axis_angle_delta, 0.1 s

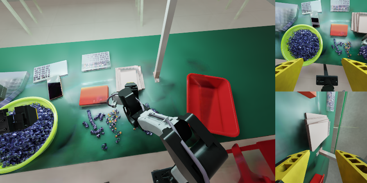R 430 -109 110, 87 -9 -48, 48 -4 88, 61. L 279 278 323, 49 2 -87, 2 -100 -1, 94. Camera 68 -68 705, 50 -11 -86, -21 -98 0

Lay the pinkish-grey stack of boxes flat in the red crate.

right position: -0.1 -0.2 -0.5; rotation: -0.55 0.82 -0.14 0.9; gripper: 6.0
left position: 0.0 0.0 0.0
